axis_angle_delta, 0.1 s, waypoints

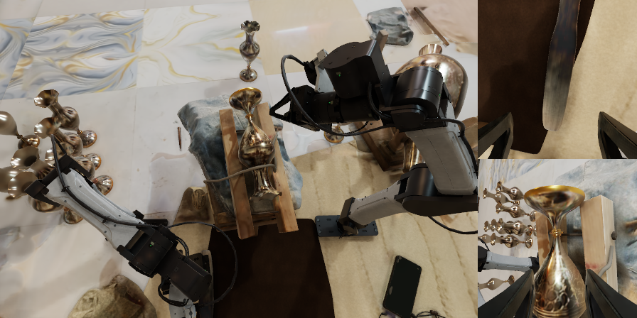R 145 -89 446, 40 66 -63, 19 -74 -65, 45. L -163 127 150, -19 -19 -96, -20 97 -15, 72. Camera -197 7 886, 47 0 -88, -2 -100 -1

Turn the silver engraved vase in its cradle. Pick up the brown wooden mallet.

right position: 0.0 0.0 0.0; rotation: 0.41 0.15 0.90 0.3; gripper: 4.4
left position: -3.9 -2.3 -1.6; rotation: -0.62 -0.03 -0.78 9.3; gripper: 7.1
